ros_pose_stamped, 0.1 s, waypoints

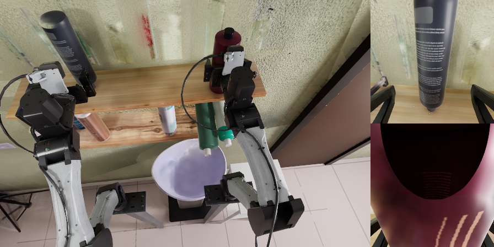R 349 -205 418, 100 2 -2, 2 -100 0, 98. L 291 273 456, 99 10 -1, 10 -99 1, 97. Camera -159 -43 884, 51 -3 -86, -9 -100 -2
right_pose: {position: {x: 0.3493, y: -0.2046, z: 0.4178}, orientation: {x: -0.713, y: -0.007, z: -0.701, w: 0.005}}
right_gripper: {position: 0.0982}
left_pose: {position: {x: 0.2907, y: 0.2733, z: 0.4558}, orientation: {x: -0.711, y: -0.039, z: -0.701, w: 0.035}}
left_gripper: {position: 0.0970}

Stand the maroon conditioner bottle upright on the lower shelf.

right_pose: {position: {x: 0.3486, y: -0.2047, z: 0.4177}, orientation: {x: -0.709, y: -0.006, z: -0.706, w: 0.002}}
left_pose: {position: {x: 0.2901, y: 0.2734, z: 0.4564}, orientation: {x: -0.711, y: -0.039, z: -0.701, w: 0.037}}
left_gripper: {position: 0.0982}
